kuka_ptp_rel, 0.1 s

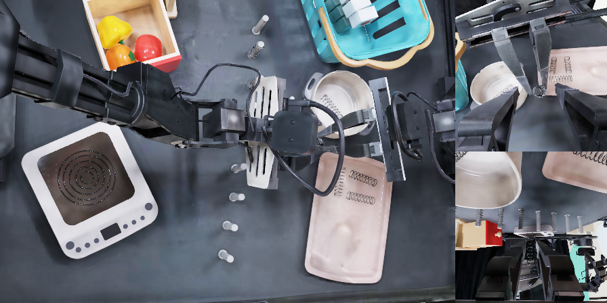R joints 5 -11 60 -7 -17 6, -43 -93 104, -10 82 -56, -99 -12 0, 14. L joints -5 16 34 -8 -31 13, -43 -66 124, -3 -94 -34, -99 8 -13, 41. Camera -120 202 715, 10 -22 -97, -3 -97 22

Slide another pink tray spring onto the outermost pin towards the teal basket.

R: PTP_REL {A1 0.11, A2 -0.07, A3 -0.01, A4 0.23, A5 0.08, A6 -0.16}
R: GRIP(0.0)
L: GRIP(41.2)
